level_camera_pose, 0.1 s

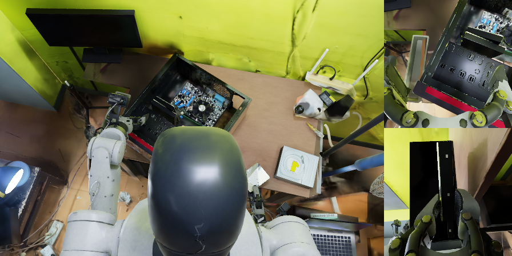R 250 1303 209, -4 9 99, 1 100 -9, 21. L -243 1084 462, 14 59 79, 98 2 -19, 121. Camera 1352, -1 94 34, 100 1 0
R563826302496509599501600491021 L439771365514559579598502481121

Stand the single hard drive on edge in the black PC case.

R563824303495510599503599490007
